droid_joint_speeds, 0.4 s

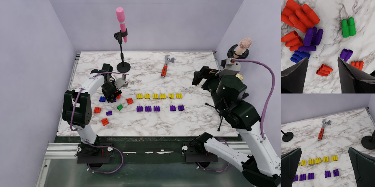R joints 33 45 73 -38 35 17, 242 -251 403, 99 -4 -15, -7 -98 -18, 87. L joints -12 101 73 -56 14 49, 309 229 73, 7 -25 -97, -88 -47 5, 51. Camera -174 46 947, 51 -1 -86, -1 -100 0

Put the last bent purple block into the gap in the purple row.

[0.00, 0.00, 0.00, 0.00, 0.00, 0.00, 0.00, 0.08, -0.02, -0.13, 0.10, 0.15, 0.65, 0.40]
